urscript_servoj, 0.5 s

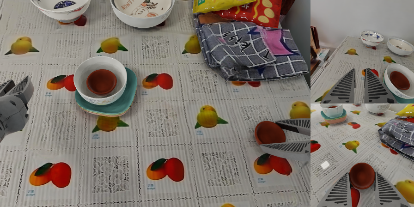R joints -61 -43 3 -121 5 -56 51, 480 -227 37, 44 44 -78, 72 -70 1, 71. L joints 60 11 -17 -129 -34 64 13, 588 344 118, 83 4 -56, 15 -98 15, 27. Camera 265 110 574, 50 -9 -86, -7 -100 7
servoj([-1.0562, -0.7447, 0.0454, -2.1107, 0.0793, -0.9746, 0.8934]) # right
rq_move(105) # right
servoj([1.0422, 0.1896, -0.3007, -2.2438, -0.5919, 1.1257, 0.2268]) # left
rq_move(197) # left

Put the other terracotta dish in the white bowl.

servoj([-1.0019, -0.7562, 0.0146, -2.1544, 0.0824, -1.0489, 0.9093]) # right
rq_move(125) # right
rq_move(195) # left
